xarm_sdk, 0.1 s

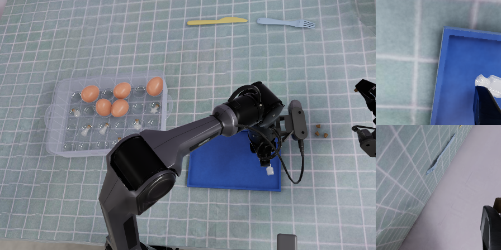R 345 -184 146, 82 46 -35, 8 50 86, 7. L 267 22 30, -1 2 -100, -100 -9 1, 24. Camera -30 7 863, 38 21 -90, 6 -98 -21
right.set_servo_cartesian([344.7, -183.8, 145.8, 112.0, 21.6, 128.1])
right.set_gripper_position(62)
left.set_servo_cartesian([266.7, 22.4, 29.7, 179.6, 1.3, -85.1])
left.set_gripper_position(204)

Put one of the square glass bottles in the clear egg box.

right.set_servo_cartesian([344.8, -183.8, 145.8, 112.0, 21.6, 128.0])
right.set_gripper_position(18)
left.set_servo_cartesian([265.4, 21.7, 36.9, 181.3, -0.5, -72.6])
left.set_gripper_position(202)
